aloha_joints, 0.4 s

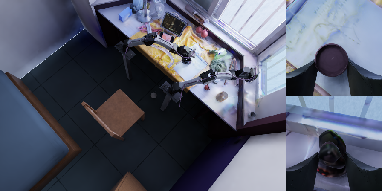R joints -36 152 133 9 6 1, 587 -777 144, 73 -66 -19, -67 -74 0, 49. L joints -57 147 120 -8 0 0, 354 -232 36, 43 -69 -58, -85 -53 1, 50. Camera -580 -503 1650, 21 20 -96, 70 -71 0
[-1.002, 2.572, 2.086, -0.136, 0.006, -0.001, 0.57, -0.628, 2.659, 2.321, 0.151, 0.104, 0.025, 0.56]

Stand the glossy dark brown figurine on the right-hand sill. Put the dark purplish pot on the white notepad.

[-1.002, 2.577, 2.075, -0.130, 0.002, -0.002, 0.88, -0.627, 2.662, 2.327, 0.145, 0.105, 0.023, 0.87]
